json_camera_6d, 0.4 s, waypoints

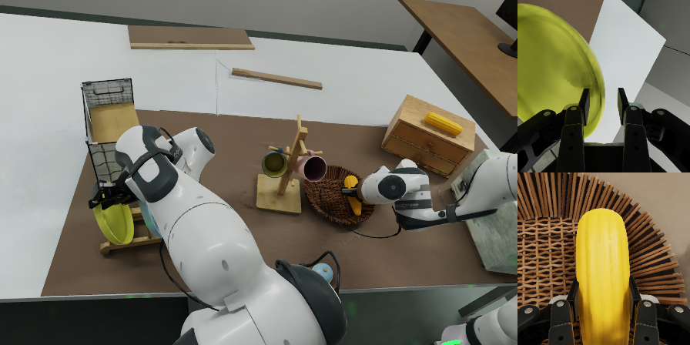R 352 78 1282, -3 11 99, 100 7 2, 46. L -402 79 872, -83 44 34, -46 -20 -87, 34. Camera 966, 18 -65 -74
{"right": {"position": [0.352, 0.078, 1.282], "rotation": [0.062, -0.992, 0.111, 0.998, 0.065, 0.022], "gripper": 0.046}, "left": {"position": [-0.402, 0.079, 0.872], "rotation": [0.315, 0.875, -0.368, -0.459, -0.199, -0.866], "gripper": 0.034}}

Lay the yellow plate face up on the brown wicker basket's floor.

{"right": {"position": [0.359, 0.052, 1.258], "rotation": [0.063, -0.992, 0.112, 0.998, 0.066, 0.023], "gripper": 0.006}, "left": {"position": [-0.402, 0.079, 0.871], "rotation": [0.319, 0.871, -0.374, -0.462, -0.202, -0.863], "gripper": 0.000}}
